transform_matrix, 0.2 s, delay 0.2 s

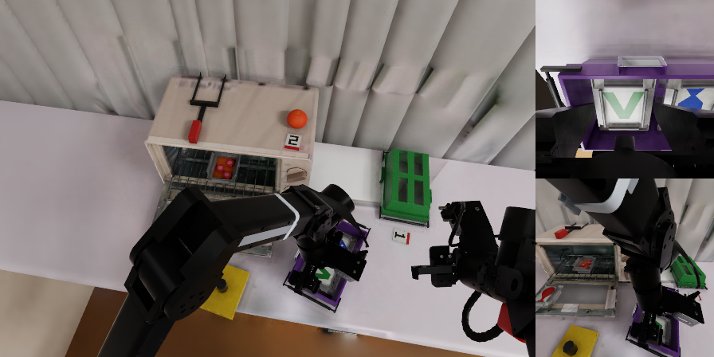R 292 -266 215, 49 9 -87, -19 98 0, 30. L 302 -78 43, -10 -26 -96, 94 -35 0, 69. Camera 47 -2 793, 53 8 -84, 14 -99 0
right matrix: -0.849 -0.193 0.492 0.292 -0.169 0.981 0.093 -0.266 -0.501 -0.004 -0.866 0.215; gripper: 0.030
left matrix: 0.340 0.935 -0.102 0.302 0.899 -0.354 -0.259 -0.078 -0.278 -0.003 -0.961 0.043; gripper: 0.069

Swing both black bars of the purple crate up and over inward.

right matrix: -0.810 -0.359 0.464 0.314 -0.319 0.933 0.165 -0.247 -0.492 -0.015 -0.870 0.195; gripper: 0.012
left matrix: 0.341 0.935 -0.099 0.303 0.898 -0.355 -0.260 -0.078 -0.278 0.000 -0.961 0.088
